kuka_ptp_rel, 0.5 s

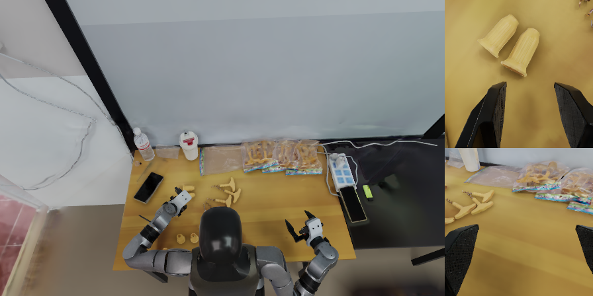R joints 22 -20 -67 -36 30 41 73, 170 -277 181, 89 38 -26, 39 -92 -2, 82. L joints -23 66 -19 -28 -32 57 -17, 300 181 63, 59 -23 -77, -69 -65 -32, 40. Camera -163 -10 1152, 57 1 -82, -2 -100 -2

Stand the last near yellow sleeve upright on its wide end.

L: PTP_REL {A1 -18.88, A2 -3.32, A3 -14.37, A4 5.25, A5 2.96, A6 11.32, A7 -6.18}
L: GRIP(39.5)
